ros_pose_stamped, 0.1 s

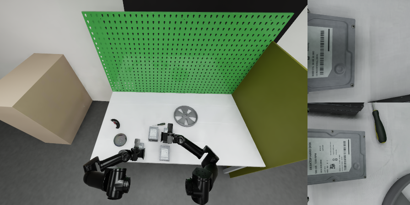R 453 -107 108, 43 -3 -90, -7 -100 0, 108. L 329 193 10, 42 -1 -91, -5 -100 -1, 99. Camera -51 15 1299, 62 3 -79, 4 -100 0
right_pose: {position: {x: 0.4527, y: -0.1068, z: 0.1076}, orientation: {x: 0.974, y: -0.035, z: 0.222, w: 0.006}}
right_gripper: {position: 0.1080}
left_pose: {position: {x: 0.3286, y: 0.1931, z: 0.0099}, orientation: {x: 0.977, y: -0.023, z: 0.214, w: 0.002}}
left_gripper: {position: 0.0992}

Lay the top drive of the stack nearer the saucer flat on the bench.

right_pose: {position: {x: 0.4529, y: -0.1095, z: 0.1064}, orientation: {x: 0.975, y: -0.035, z: 0.218, w: 0.010}}
left_pose: {position: {x: 0.3288, y: 0.1913, z: 0.0085}, orientation: {x: 0.977, y: -0.021, z: 0.214, w: 0.006}}
left_gripper: {position: 0.0694}
